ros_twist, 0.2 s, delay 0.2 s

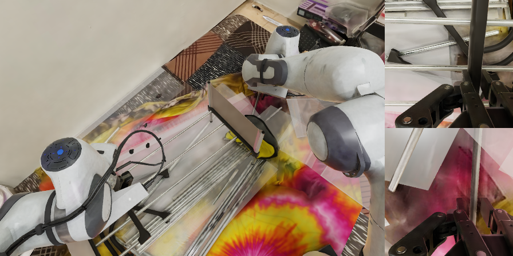R 636 -501 19, -2 0 -100, 72 69 -1, 27. L 462 142 153, -3 -2 -100, -23 97 -2, 18. Camera 242 11 890, 40 -20 -90, -44 -90 0

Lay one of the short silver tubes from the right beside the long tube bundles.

right_twist: {linear: {x: -0.002, y: 0.002, z: 0.000}, angular: {x: 0.00, y: 0.00, z: 0.00}}
right_gripper: {position: 0.027}
left_twist: {linear: {x: 0.001, y: 0.001, z: -0.024}, angular: {x: 0.00, y: 0.02, z: 0.00}}
left_gripper: {position: 0.000}
